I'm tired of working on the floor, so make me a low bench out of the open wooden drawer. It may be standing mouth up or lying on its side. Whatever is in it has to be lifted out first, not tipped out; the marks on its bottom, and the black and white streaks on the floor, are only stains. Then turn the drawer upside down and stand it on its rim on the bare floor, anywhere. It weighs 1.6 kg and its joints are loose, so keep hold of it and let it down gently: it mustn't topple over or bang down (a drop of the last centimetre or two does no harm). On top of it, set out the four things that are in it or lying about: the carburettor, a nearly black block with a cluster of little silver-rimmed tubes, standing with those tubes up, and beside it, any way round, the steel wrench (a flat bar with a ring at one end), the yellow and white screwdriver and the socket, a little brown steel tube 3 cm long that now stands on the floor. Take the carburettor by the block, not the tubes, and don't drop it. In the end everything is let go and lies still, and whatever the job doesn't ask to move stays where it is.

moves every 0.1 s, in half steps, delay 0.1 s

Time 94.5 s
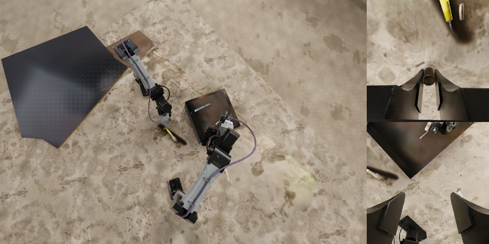C578 R544710272514588546595501469087 L470763320515588455406499467019

L503356499
L493380512
L483434525510498506490
L480466528512498507490
L484476524508498506490
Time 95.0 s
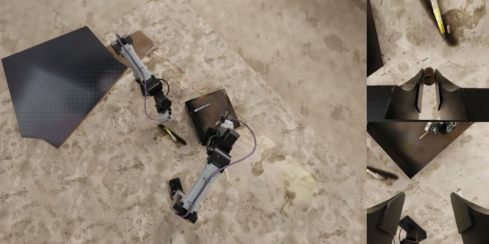C578 R544710272514588546595501469087 L472743317517586452406500467019

L491474516
L496470509
L500468506
L500470504
L500480504
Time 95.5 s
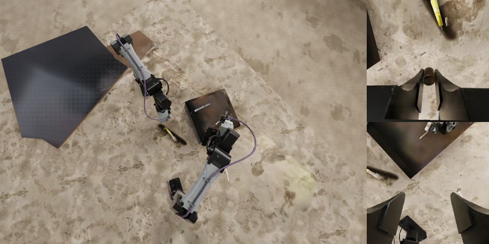C578 R544710272514588546595501469087 L470742319515588455406499467019

L500492506
L498500504
hold
hold
hold
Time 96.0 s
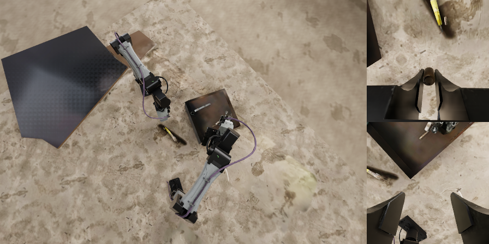C578 R544710272514588546595501469087 L470740320515588455406499466019

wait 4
R474514506500488500460 L526496504498490499490
R446526515500478500460 L548490509499478497490
R448528511499478502476 L546492508499478497490
R432528513500472500500 L556496512500474500490
R427518515503466497500 L560502516501470503490
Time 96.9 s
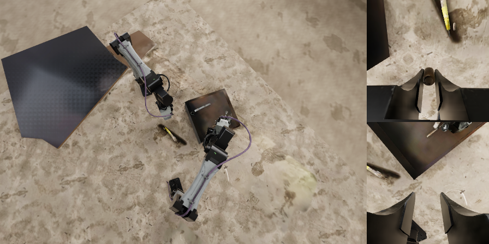C578 R539715274511589544597501474047 L475737320521586454409501459019

R420520515505462498500 L569502517501466503490
R411520517505458498500 L575498518502464501490
R411522517507458499500 L579496518502464501490
R413518516509460499500 L575498518501466503490
R413520518508458501500 L578500521501464503490
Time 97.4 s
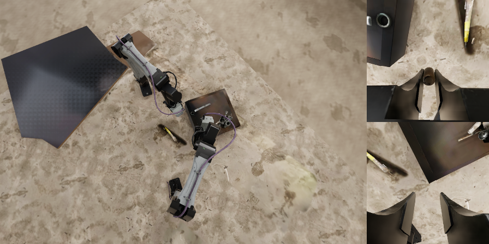C578 R526722278503590544600500494046 L489734323531586459420501440019

R411520517508456501500 L579500524501464503490
R413518516507458503500 L577502523501464503490
R411522515507458503500 L580500526501464503490
R413524516507458503500 L582502527503464503490
R412528514507458505500 L584502528503464503490
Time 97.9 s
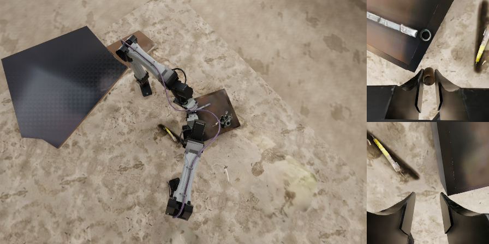C578 R512728282494590544599499516046 L506730326541584465435500424019

R410530513504458506500 L584504528503464503490
R412534514504458506500 L583504530500464504490
R412540514502458505500 L585504531500464504490
R432540507500468506500 L560512527502474505490
R430544506498468506500 L558514526502474505490
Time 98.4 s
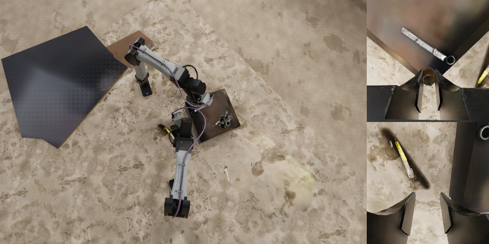C578 R497732286484588545593498537046 L524726330550582473454499411019

R426546506498466506500 L563514526502474505490
R412550509496460505500 L581508529500468504490
R428544503496466505500 L564514529502474505490
R439540501496470505500 L561516530502474505490
R446532499498474506500 L564516529502474505490
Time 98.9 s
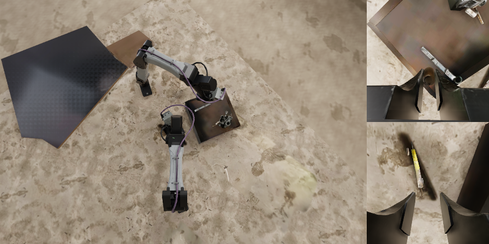C578 R486738290477588541586498552046 L537722333555581480468498405019

R442534500498472506500 L581512529502470505490
R447530498497476507500 L562520528502476505490
R462522493497482507500 L559528531503476508490
R475514492498486506500 L560532533502474510490
R479512489498488506500 L579528533503472508490
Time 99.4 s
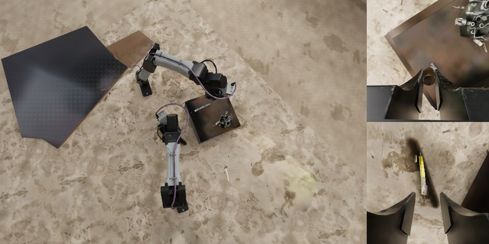C578 R481741292473588539581498559046 L551719336559579486482497402019

R479512487496488505500 L568562535507474516490
R479512487496490505500 L547596532509478525490
R479512487496490505500 L515622526512486533490
R482512486496490505500 L498630521513492536490
R487514488496494505500 L488610519510494528490
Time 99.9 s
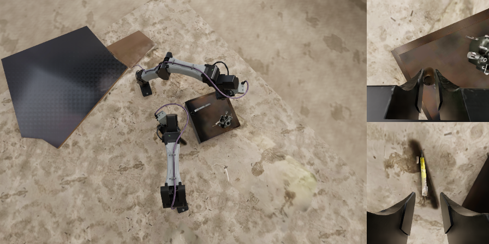C578 R479741292471588539579499561046 L563726339556583494494497400019

R493512491 L493584517508496516490
R498506495 L496564516505496509490
L501556513504496506490
L511538511
L516524509500496494490
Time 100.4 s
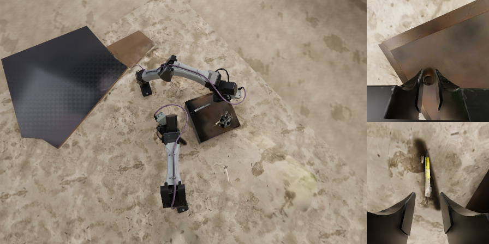C578 R478743290469588537578501563046 L560739340546589498495500400019

L515522511
L511518511
L510512508
L510512508
L510510508
L510510508
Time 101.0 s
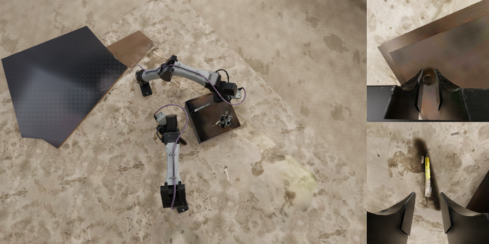C578 R478743290469588537578501563046 L561741340547588498495500400019

L510510508501498498533
L508510508501498498533
L508510508501498498527
L500510506
L497502501
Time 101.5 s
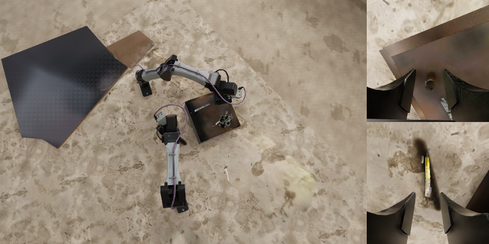C578 R478743290469588537578501563046 L562742341549587499496500400051

L496502498
L496502498
L496470498499500497500
L496440498497502492500
L496434498498500490500
L489406500495500487500
L484382502494502482500
L477366503494502482500
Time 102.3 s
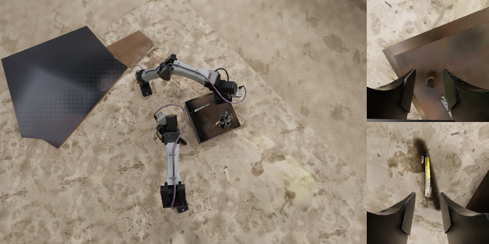C578 R478743290469588537578501563046 L563738341551586498497500400051

L450386512496502488500
L424418521499502497500
L403450525
L406468524501502507500
L411476522501502507500
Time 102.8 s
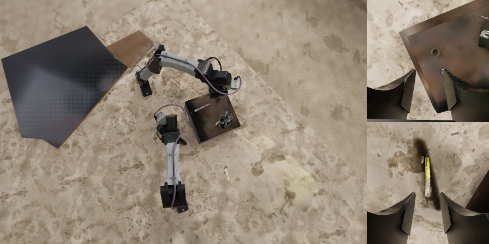C578 R478743290469588537578501563046 L551722345555583497497498400051

L415476521502502505500
L441480512
L441476512501502503500
L438480513
L429486516501502507500
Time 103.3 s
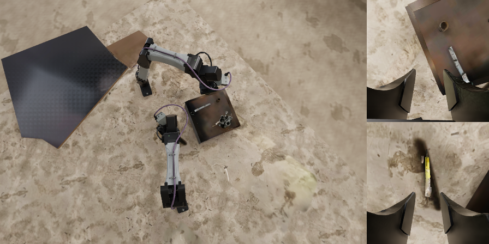C578 R478743290469588537578501563046 L538719349552585498497500400051

L436482515500502504500
L451482508
L452490506501504507500
L456494506503504508500
L456496506502504510500
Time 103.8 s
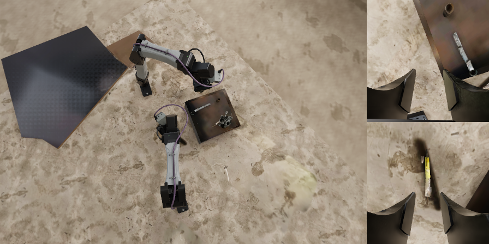C578 R478743290469588537578501563046 L530717352553585498497500400051

L455496505502504510500
L455494505502504510500
L455494505502504510500
L455496505502504510500
L457498504502504510500
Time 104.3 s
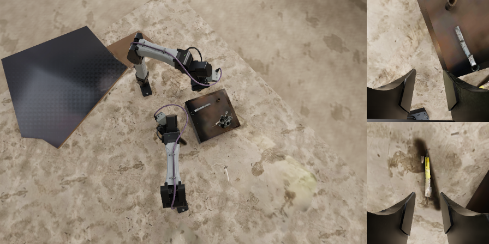C578 R478743290469588537578501563046 L527716353552586498497500400051

L464498503502504510500
L470498500501504507500
L472498499501504507500
L475498498501504507500
L477496497501504507500
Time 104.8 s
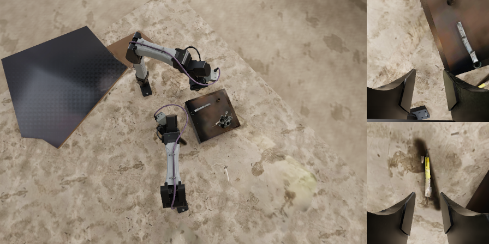C578 R478743290469588537578501563046 L525717354551586499497500400051

L479496498502504505500
L486496498
L492494499
L498498499
hold
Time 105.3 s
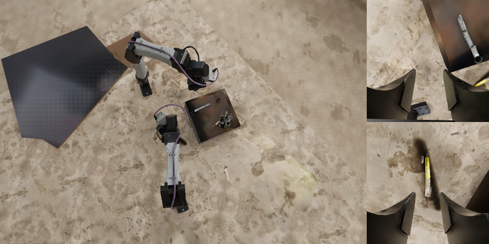C578 R478743290469588537578501563046 L522716354548588499496501400051

hold
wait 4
R500524500
R498550499
R498576499
R497586507
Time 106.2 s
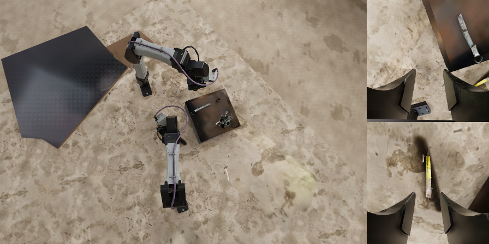C578 R478747289469588536578502563046 L521716354548588499496501400051

R496572516
R495562517
R495554517
R496550516
R495548513
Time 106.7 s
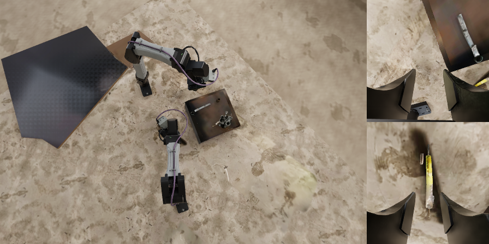C578 R478760288469588536578502563046 L521716354548588499495501400051

R495540511
R496532509
R497528507
R496528505
R497524503
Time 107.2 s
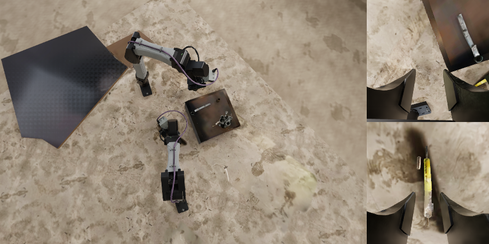C578 R478765289469587537578501563046 L521716354548588499495501400051

R497520501
R496516500
R496516500
R496516498
R497514497
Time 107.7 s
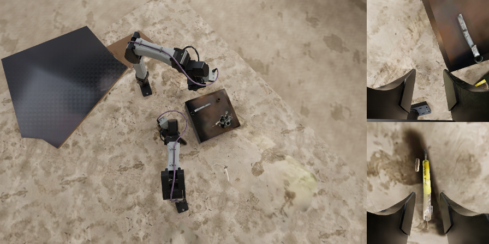C578 R478766290469587538578501563046 L521716354548588499495501400051

R499508497498498499460
R499506497498498499460
R498506495496500498473
R499506493496500498489
R498506495496500498489
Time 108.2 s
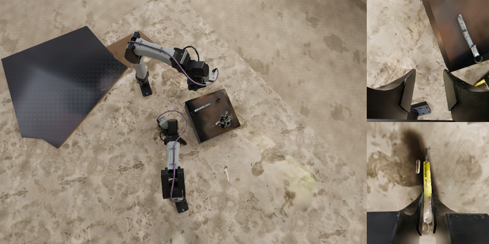C578 R478767290469587538578500563013 L522716354548588499495501400051

R499506493496500498489
R499506493
R499506493
R499474493
R499442493
R499400493
R500358500
R500344504
R502350501506500500490
R503398488
